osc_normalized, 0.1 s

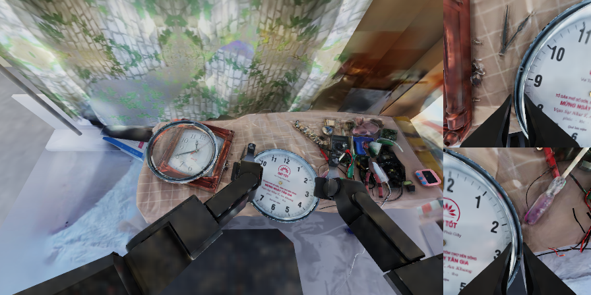R 408 -338 35, 29 -7 -95, -21 -98 1, 19. L 465 -69 33, 27 -7 -96, -22 -97 1, 22. Base. Camera 216 26 686, 50 -1 -87, -1 -100 0

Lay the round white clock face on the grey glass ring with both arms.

[-0.002, 0.000, 0.000, -0.006, 0.006, 0.002, 0.85, 0.016, 0.008, 0.010, 0.000, -0.007, 0.006, 0.83, 0.000, 0.000, 0.000]
